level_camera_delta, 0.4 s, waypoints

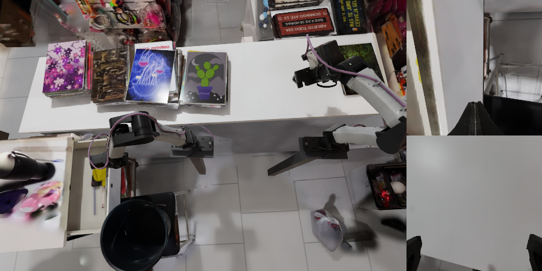R 387 848 500, -14 88 45, 95 -1 32, 89. L -490 1071 183, -38 92 10, 92 38 7, 0. Camera 1048, -5 96 27, 100 5 0

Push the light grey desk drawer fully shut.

R500500500500500500501 L471527502500500513500
